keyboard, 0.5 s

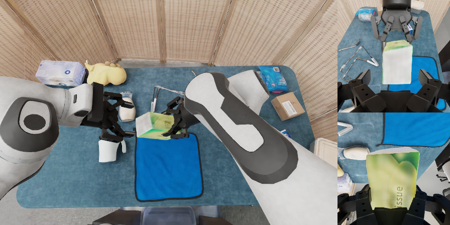R -24 598 191, -70 71 -7, 11 0 -99, 56. L -125 535 186, 70 71 8, 11 0 -99, 85. Camera 866, -2 93 36, 100 2 0

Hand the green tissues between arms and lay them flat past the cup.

R> s1 x40 L> w1
